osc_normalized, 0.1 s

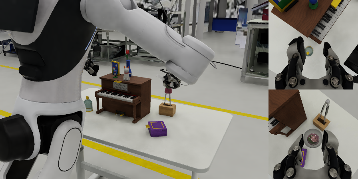R 440 -254 208, 54 56 -63, 72 -70 0, 44. L 358 141 227, 37 -51 -78, -81 -59 0, 44. Camera -658 -730 565, 81 50 -31, 52 -85 0

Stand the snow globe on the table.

[-0.016, -0.061, -0.050, 0.000, 0.000, 0.000, 0.52, 0.007, -0.050, 0.046, -0.010, 0.001, 0.001, 0.26]
